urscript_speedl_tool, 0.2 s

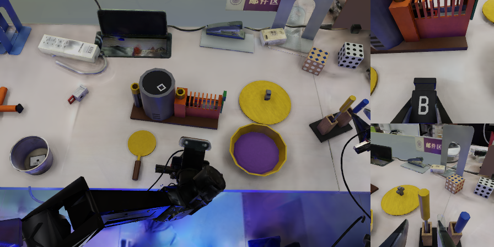R 435 664 383, -39 26 88, 91 -1 40, 33. L 20 796 331, 2 53 85, 99 12 -10, 26. Camera 840, 1 88 47, 100 -1 0

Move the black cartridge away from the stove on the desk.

speedl(in_tool([0.000, 0.000, 0.000, 0.00, 0.00, 0.00]), a=5) # right
rq_move(156) # right
speedl(in_tool([-0.027, 0.002, 0.012, 0.01, 0.06, -0.32]), a=5) # left
rq_move(255) # left
